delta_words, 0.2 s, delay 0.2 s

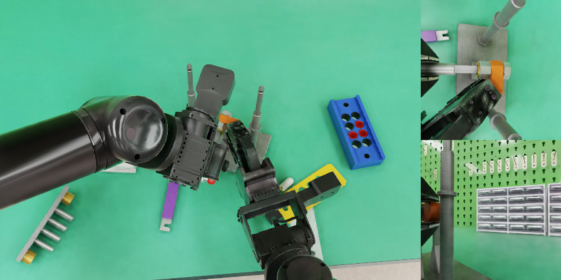R 44 731 406, -33 0 94, 0 100 0, 24. L -7 733 347, 11 94 33, 94 0 -33, 15. Camera 831, 0 88 47, 100 0 0

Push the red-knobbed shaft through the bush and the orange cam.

R right 1 tipaway 0 close 24 L right 3 up 1 away 6 tipaway 0 close 15
